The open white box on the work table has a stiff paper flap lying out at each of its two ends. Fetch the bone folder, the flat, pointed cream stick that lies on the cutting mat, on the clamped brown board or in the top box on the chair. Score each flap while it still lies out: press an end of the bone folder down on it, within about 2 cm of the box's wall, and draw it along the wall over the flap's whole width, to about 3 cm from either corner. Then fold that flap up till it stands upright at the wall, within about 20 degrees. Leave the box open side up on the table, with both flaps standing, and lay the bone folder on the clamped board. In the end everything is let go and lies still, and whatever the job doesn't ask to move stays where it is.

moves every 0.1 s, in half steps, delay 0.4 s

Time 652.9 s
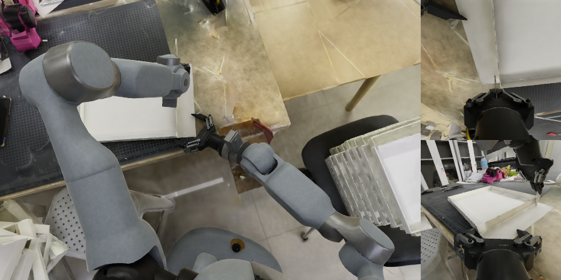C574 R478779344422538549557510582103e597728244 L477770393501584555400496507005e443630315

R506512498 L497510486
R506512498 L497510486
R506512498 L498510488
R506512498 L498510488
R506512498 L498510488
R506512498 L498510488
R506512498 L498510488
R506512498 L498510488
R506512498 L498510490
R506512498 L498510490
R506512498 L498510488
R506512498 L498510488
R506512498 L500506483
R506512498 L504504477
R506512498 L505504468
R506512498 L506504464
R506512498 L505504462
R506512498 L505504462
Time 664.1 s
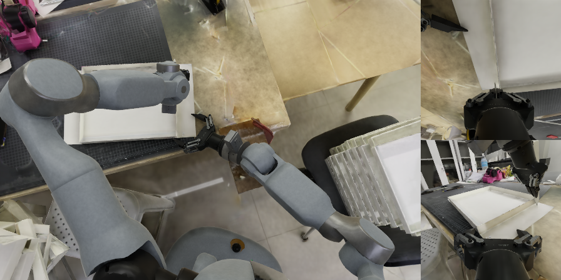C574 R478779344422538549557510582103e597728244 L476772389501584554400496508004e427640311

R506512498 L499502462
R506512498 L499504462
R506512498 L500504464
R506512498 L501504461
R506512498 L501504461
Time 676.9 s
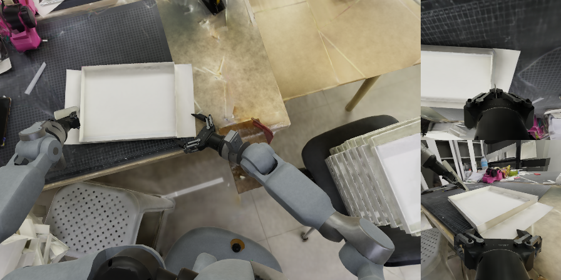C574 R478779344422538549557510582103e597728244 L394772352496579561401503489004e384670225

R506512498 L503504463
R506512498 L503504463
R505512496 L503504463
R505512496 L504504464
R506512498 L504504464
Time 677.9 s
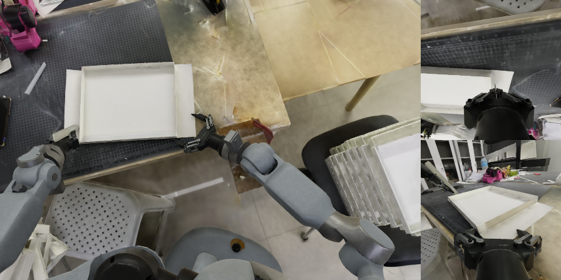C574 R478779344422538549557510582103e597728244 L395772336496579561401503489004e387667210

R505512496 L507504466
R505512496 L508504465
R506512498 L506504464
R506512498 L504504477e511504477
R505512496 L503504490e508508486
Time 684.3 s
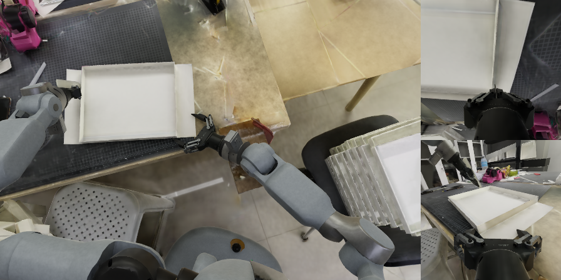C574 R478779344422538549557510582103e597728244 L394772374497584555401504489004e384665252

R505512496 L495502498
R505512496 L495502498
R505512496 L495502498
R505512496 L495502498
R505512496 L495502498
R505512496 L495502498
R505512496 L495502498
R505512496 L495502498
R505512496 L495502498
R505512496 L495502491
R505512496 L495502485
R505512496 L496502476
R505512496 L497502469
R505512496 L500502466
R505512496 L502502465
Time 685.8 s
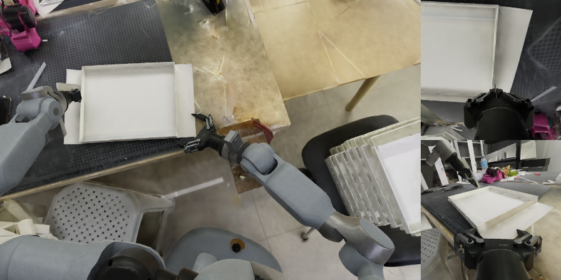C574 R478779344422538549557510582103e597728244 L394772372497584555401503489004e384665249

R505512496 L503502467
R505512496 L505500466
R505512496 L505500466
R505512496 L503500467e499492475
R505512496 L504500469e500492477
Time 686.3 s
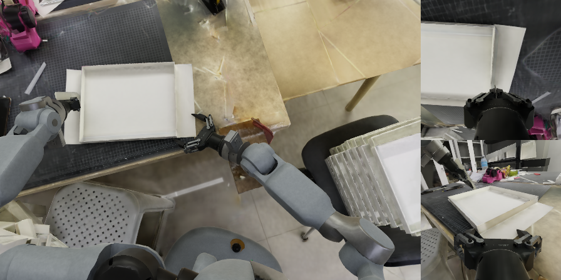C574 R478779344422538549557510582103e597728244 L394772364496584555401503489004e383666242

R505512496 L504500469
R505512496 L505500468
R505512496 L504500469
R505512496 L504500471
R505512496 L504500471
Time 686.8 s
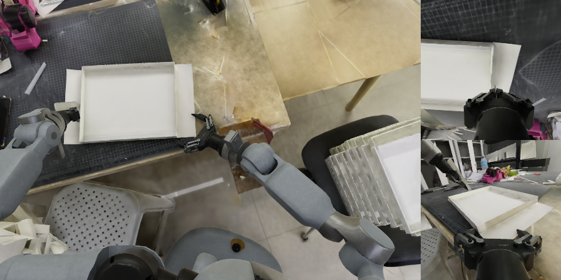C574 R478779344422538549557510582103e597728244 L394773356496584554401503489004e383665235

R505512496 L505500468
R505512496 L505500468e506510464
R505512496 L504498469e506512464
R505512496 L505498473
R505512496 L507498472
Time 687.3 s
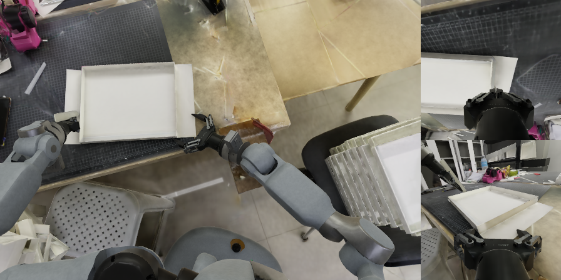C574 R478779344422538549557510582103e597728244 L395773348496584554401503489004e383664227

R505512496 L507498472
R505512496 L507498472
R505512496 L505498473e508510465
R504512499 L505498473e510514464
R504512499 L507498474
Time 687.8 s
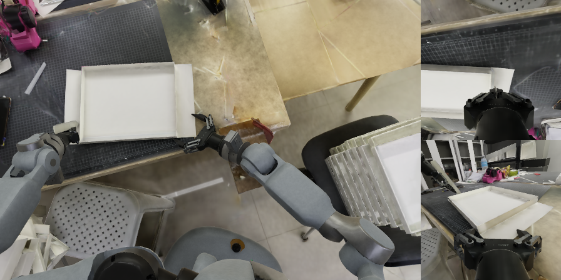C574 R478779344422538549557510582103e597728244 L395773339496584554401502488004e385665218

R505512496 L507498474
R505512496 L507498474
R506512498 L507498474
R504512499 L505498473e515510465
R503512497 L505498485e510514475
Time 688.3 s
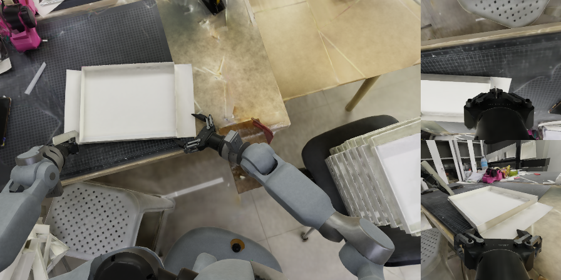C574 R478779344422538549557510582103e597728244 L396773331496584554401502488004e387665210

R505512496 L505498502
R504514499 L505496509
R504512499 L505496509
R504512499 L505496509
R504512499 L505496509
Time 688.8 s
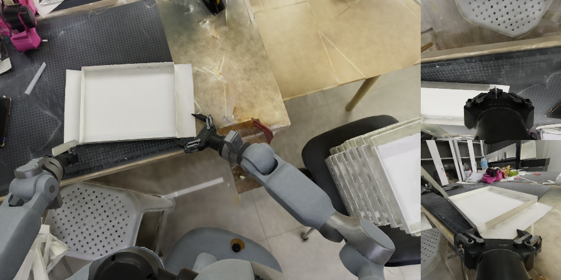C574 R478779344422538550557510582103e597728244 L396773324496584553401502488004e390664202

R504512499 L505496509
R504512499 L505496509
R504512499 L503496509
R504512499 L503496509
R504512499 L505496509
R504512499 L505496509
R504512499 L505496507
R504512499 L503474508
R504512499 L505454509
R504486499 L500430511
R504462499 L498420511
R539430479 L538442533492496495498
R568400465 L581466553483492487498
R588396461 L609470571486494486498
R586396460505504502500 L603476560484490487498e466494623
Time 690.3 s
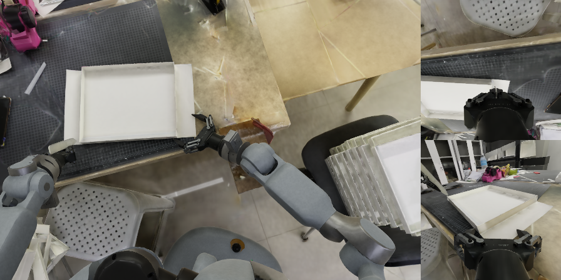C574 R479779344423541549557510581103e599728243 L397765323497585553401503489004e390663202

R591402463504510501500 L605480553482490485498e473482631
R590404461506512500500 L599484549482492485498
R594414461506512498500 L597486545482490485498
R597416462504512499500 L600484546483488487498
R603420467504514499500 L604484541483488487498
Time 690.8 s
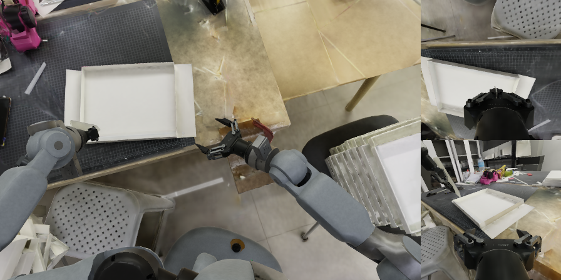C574 R500762335426543551560510579103e619723233 L420759333505593536403513478004e384664223

R605424468503514497500 L605486536482488485498
R607430467505512496500 L603488532482488485498
R609432471506512498500 L603490531482488485498
R609440473503514497500 L606492523482488485498
R610440475505514496500 L605492519482488485498
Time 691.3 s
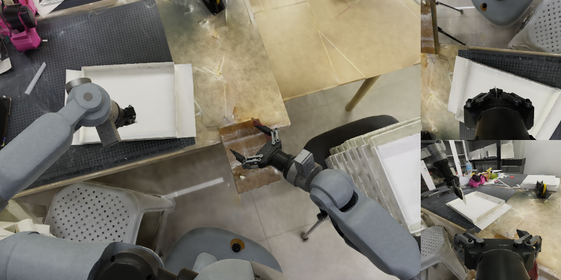C574 R528746325435546560571508570103e638714213 L449758340516597516408521466004e385662255

R613444476505514496500e538414418 L607494512479488484498
R617450476505514496500e532410418 L607496508479488484498
R618454478504514494500 L606498499480488486498
R618460478504514494500 L606500493480486486498
R603466484504512494500 L607500484479488484498
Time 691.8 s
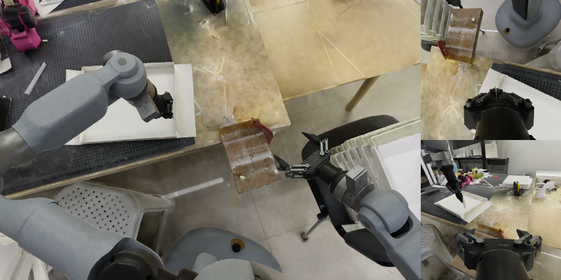C574 R558734317446549568580505560103e650697192 L478756343530595499416526452004e394659280

R591476486502510495500 L605500479479488484498e549486552
R561480493504506499500 L603502469479488484498e546486545
R542484498504504499500 L597502462482488485498
R513486500 L592506449480488486498
R499486503 L589510435479490484498
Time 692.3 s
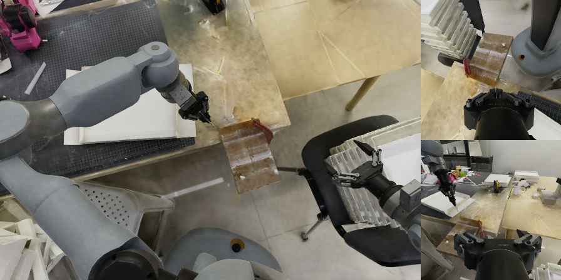C574 R588728311457551575587500550103e655677174 L507757338545588483426526438004e406658297

R491486503 L582512427485492488498
R491486503 L575514419492496495498e536490527
R492490503 L565512421e537480527
R494494502 L547512430
R496496501 L531510450
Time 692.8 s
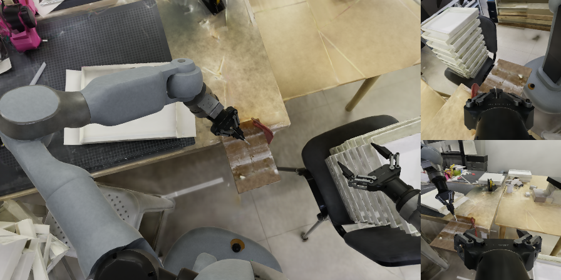C574 R597727310460551576588499547103e654671169 L531759324559576473437523426004e416659305

R496496501 L523506464
L512502487e516486509
L508498497e511484507
L505494507
L505496507
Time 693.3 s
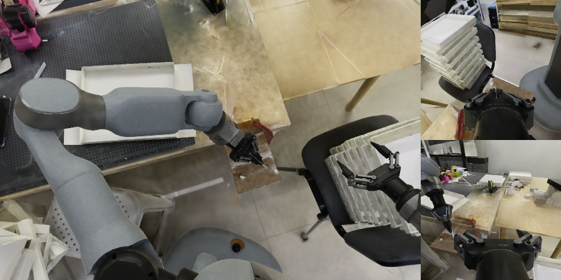C574 R596726311460550576588499547103e654671169 L544763307561574471438521425004e422658310

L505496507
L505496507
L505496507
L504496505
L501498504
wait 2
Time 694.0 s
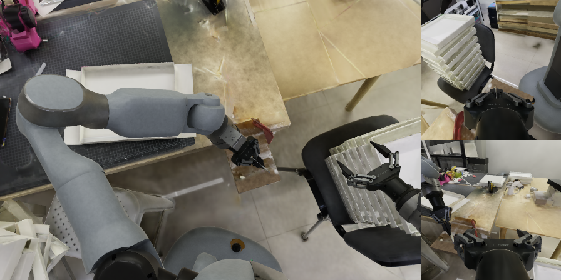C574 R596725311460550576588499547103e654671169 L545763305560574471437521425004e424657311

L500512500
L500524500
L491528503
L483528513e513490506
L485526516e516486509
L487524517
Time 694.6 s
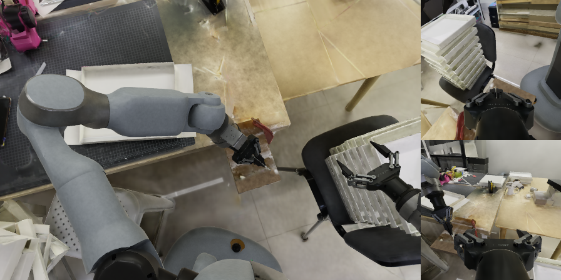C574 R596725311460550576588499547103e654671169 L545764306561574472438522425004e425656312

L485528518
L482534515
L484530508499498504538e513496506
L485524501499498504538e510492505
L496504499500500500529
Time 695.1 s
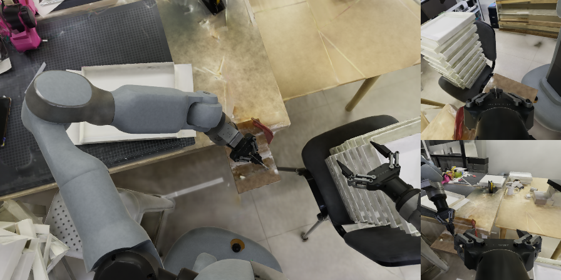C574 R596725311460550576588499547103e654671169 L544768309562573471437523425004e428656313

L499498498500500500511
hold
hold
hold
hold
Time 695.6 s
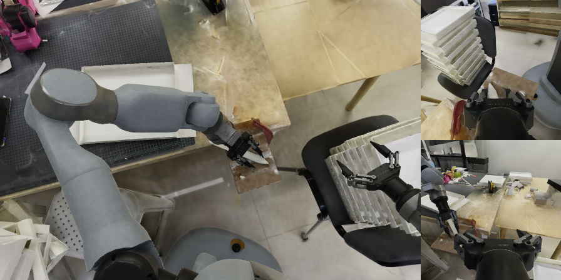C574 R596725311460550576588499547103e654671169 L542772311561574472438522425040e429655314

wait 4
L501480502
L501460502
L475444526502510510540
L449436546501520521540
L436448576504524528540
L431468579505530532531
L426480582507530536520
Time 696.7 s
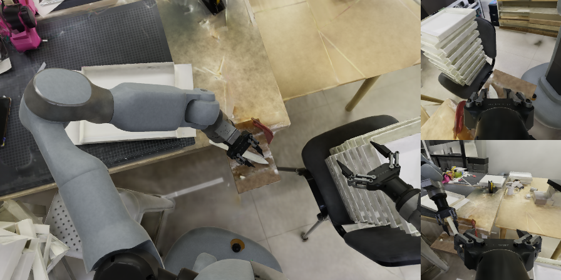C574 R596725311460550576588499547103e654671169 L540767311559575470436520426047e428653313

L425486585505530537509
L425490585505530537500
L422496588507530538500
L423500586505530537500
L423506581503530537500
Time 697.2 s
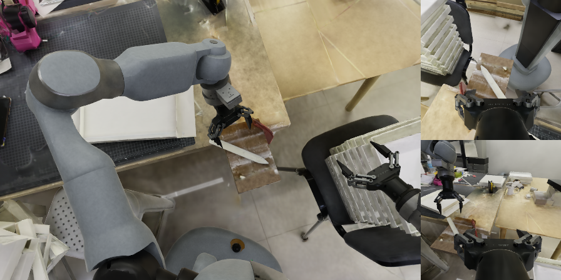C574 R596725311460550577588499547103e654671169 L522758326525588460416500446101e438642316

L419514581506530538500e603502513
L423516579505530537500e605506508
L420524578504530539500
L423536575504530539500
L443556553503520525500
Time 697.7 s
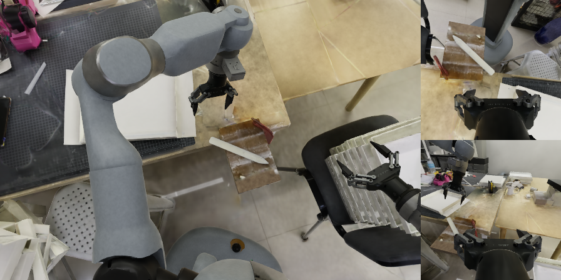C574 R596725311460550577588499547103e654671169 L501757346482591462408470473101e459641321

L461566540502510512500
L472554527501504508500e538546499
L487538516502504506500e539530496
L492524514
L495526504
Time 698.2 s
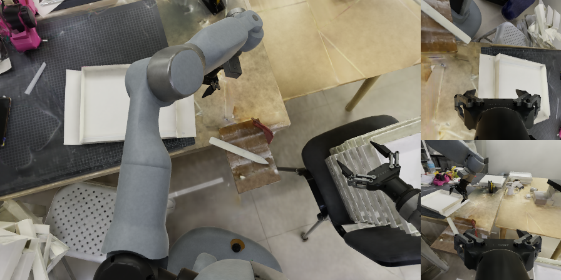C574 R596725311460550577588499547103e654671169 L483767363449582473416446493101e480650323

L499524498
L502518499
L501510502
L502506499
hold
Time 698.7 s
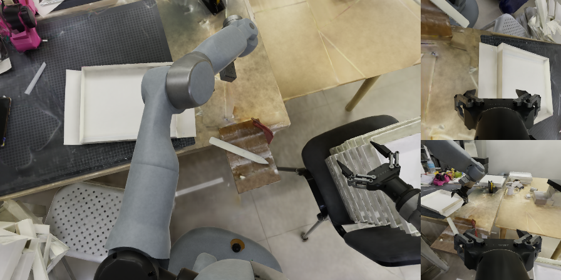C574 R596725311460550577588499547103e654671169 L480775366446580474418443494101e485658323

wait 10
L490500497
L482498496497502499500
L475498496
L473498497
L480494499
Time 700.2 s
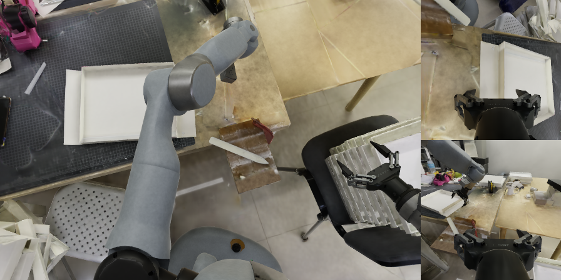C574 R596725311460550577588499547103e654671169 L480777366446580475418443494102e485659323

L485488499e502480499
L487482500e504476499
L489476506
L499486504
L506496504
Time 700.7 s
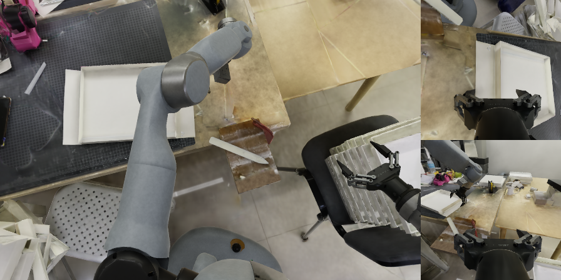C574 R596725311460550577588499547103e654671169 L476777365447581474417444496102e483657323

L506504504
L503512501
L485508501
L473500501
L475482501
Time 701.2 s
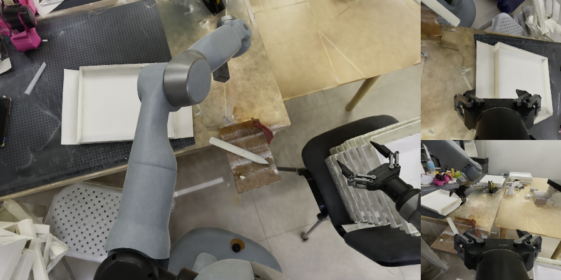C574 R596725311460550577588499547103e654671169 L475775365446580474418444496102e483655323

L485468501
L486460503
L482460502
L473462501
L468464501
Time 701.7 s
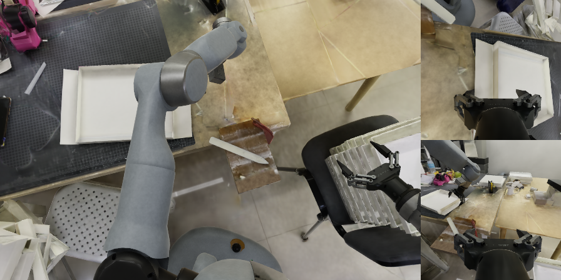C574 R596725311460550577588499547103e654671169 L472775365447580474417444496102e481654323

L464472500e482464496
L461480499e483468495
L459486498
L461490499
L494488500
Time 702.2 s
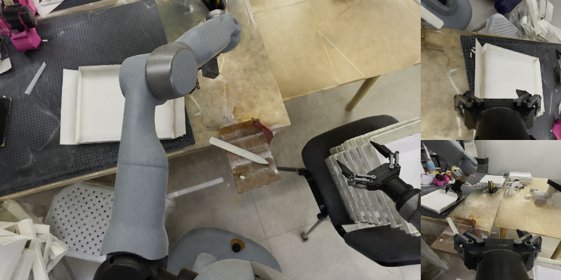C574 R596725311460550577588499547103e654671169 L467767365446580474418444496102e477646323

L520484503
L522486507
L514464508
L512438504
L509452507
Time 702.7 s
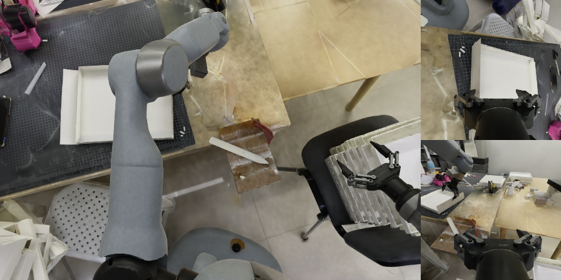C574 R596725311460550577588499547103e654671169 L461765364446580474418443496102e474642322

L503484503
hold
hold
hold
hold
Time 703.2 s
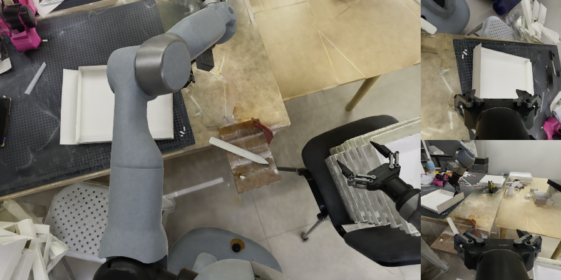C574 R596725311460550577588499547103e654671169 L465757365446580475418444495102e473636321

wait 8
L461488497509500490500
L420478495518500480500
L400480488523498470500
L415498478526500465500
L418504475527500463500
L423506475527502463500e289516383
L422508478529500462500e292556361
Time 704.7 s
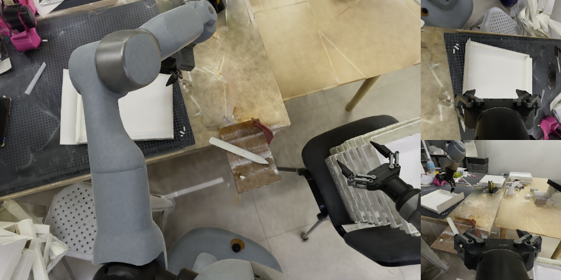C574 R596725311460550577588499547103e654671169 L454753367455588484412453490102e457628316

L429510481530500459500
L428512484528500460500
L431516485530500459500
L413516489534500458500e491434422
L391518480532500460500e501442444
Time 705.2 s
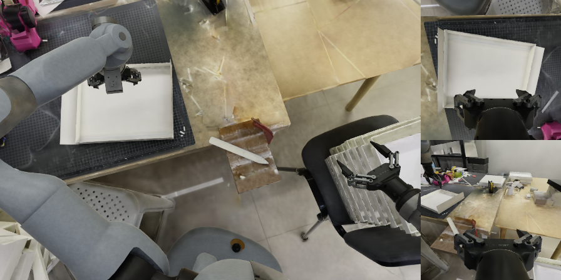C574 R596725311460550577588499547103e654671169 L429752365485598511402487482102e409626289

L382522481534498460500e495476463
L381524484532498460500
L388534484530498466500
L395542492531496467500
L421558493520498480500
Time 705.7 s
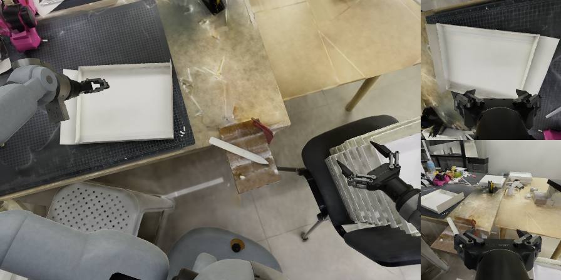C574 R596725311460550577588499547103e654671169 L413755364520590538405527485102e395627267

L431570493509498495500
L458548501505498496500
L466536495502500499500
L480524499
L492528496
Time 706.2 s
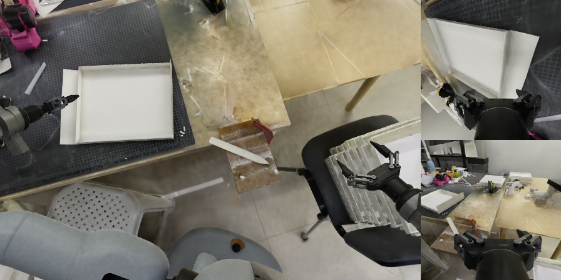C574 R596725311460550577588499547103e654671169 L392766361544569558417556495102e391641269

L499524496
L498520494
L496510495
L498506494
L497506492
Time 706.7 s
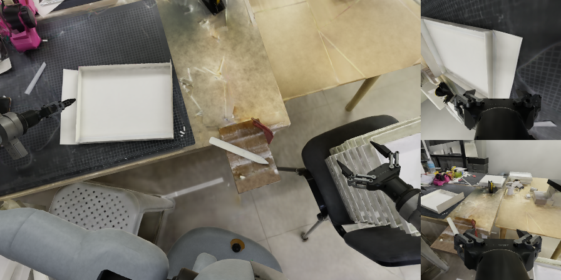C574 R596725311460550577588499547103e654671169 L387774362544567559418558496102e390651271

L497508492
L500508494
L500506494
L500506494
L500506494
L500506494
L500506494
L500506494
L501506496
L501506496
L501506496
L501506496
L501506496
L501506496
L509502495
L518498496
L525498497
L529498502
L522494503
L518490502
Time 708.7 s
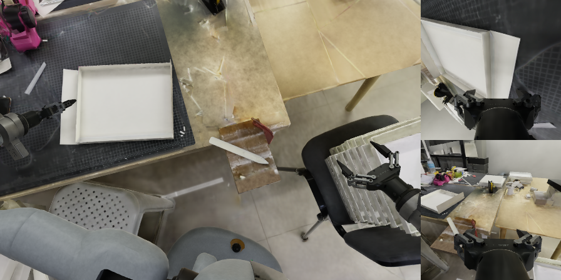C574 R596725311460550577588499547103e654671169 L387775362544567559418557496102e390652271

L512484504
L511478507
L502482510
L494490513
L496498512
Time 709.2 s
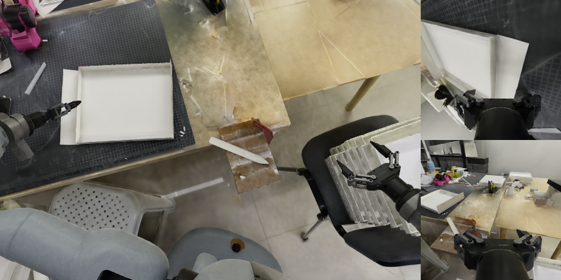C574 R596725311460550577588499547103e654671169 L391775360544568558418557496102e390649271

L499504509
L514500510
L526498507
L527482505
L520468503
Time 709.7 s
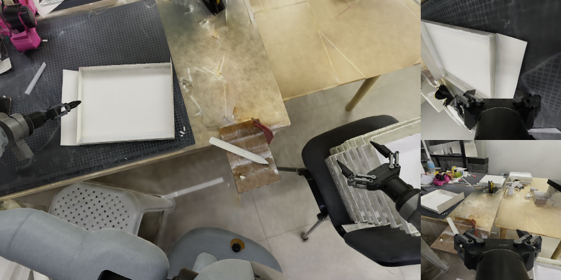C574 R596725311460550577588499547103e654671169 L391774361544568558418557496102e390649271

L519456510
L518452515
L528456513
L533460514
L541466513
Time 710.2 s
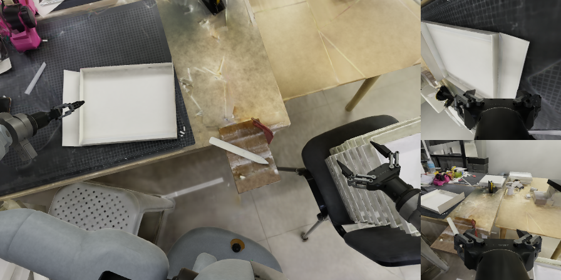C574 R596725311460550577588499547103e654671169 L395772360544569558418556495102e390646270

L543470514
L547478513
L548482514e506484504
L512480510e507488506
L479480506
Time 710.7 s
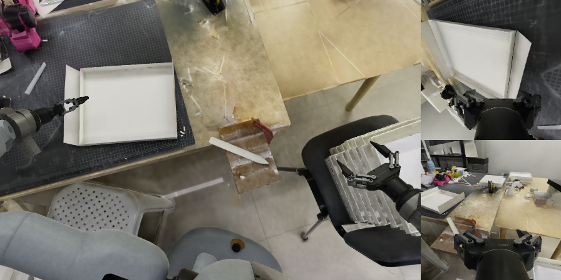C574 R596725311460550577588499547103e654671169 L401766361544569558417556495102e391639268

L469482507
L477458508
L484432508
L489446510
L502478510
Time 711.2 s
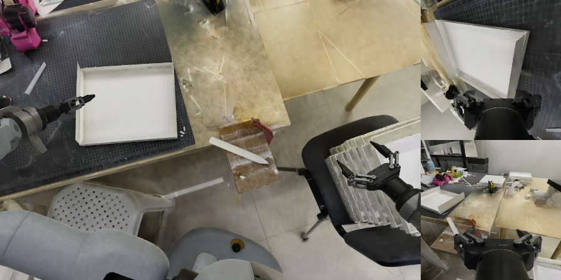C574 R596725311460550577588499547103e654671169 L405763361545568558418557496102e392635268

L507490508
L503488509
L502488510
L502488510
L501492508
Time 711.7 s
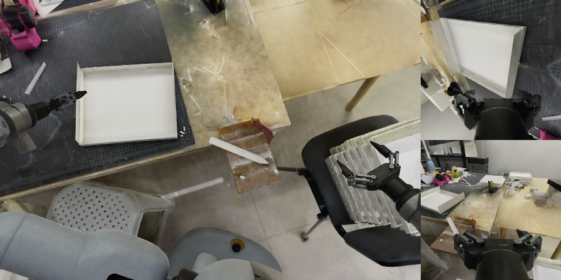C574 R596725311460550577588499547103e654671169 L402756361544569558418556496102e393630267

L500494506
L499496503
L499496503
hold
hold
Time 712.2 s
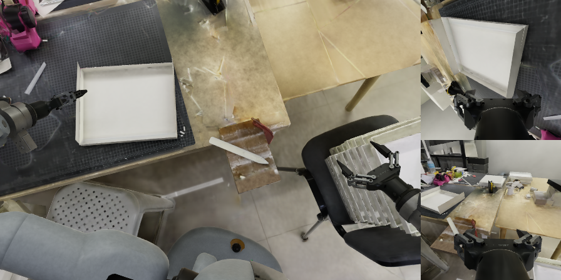C574 R596725311460550577588499547103e654671169 L402755362544568559418557496102e393630267

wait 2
L488458485
L478416470
L472400463
L480408458
L489450474
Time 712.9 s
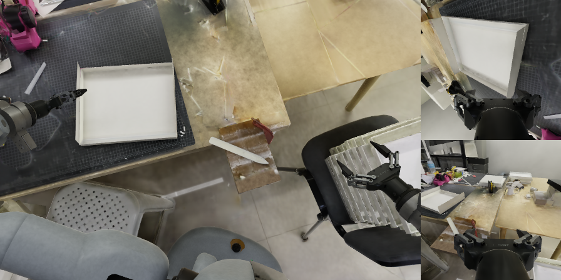C574 R596725311460550577588499547103e654671169 L402753362545567559418557496102e393629266

L497490491e508488505
L506508493e504500511
L504506494
L503504497
L501504497
